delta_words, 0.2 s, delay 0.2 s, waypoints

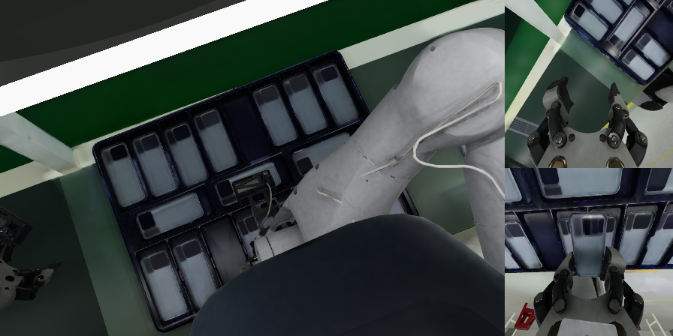R 45 910 57, -7 98 18, 93 0 35, 52. L -351 798 14, 24 87 44, 88 1 -48, 68. Camera 1003, 0 98 20, 100 0 0

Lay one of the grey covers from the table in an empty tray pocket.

R left 52 near 22 tipaway 1 close 14 L right 0 tipaway 0 open 1
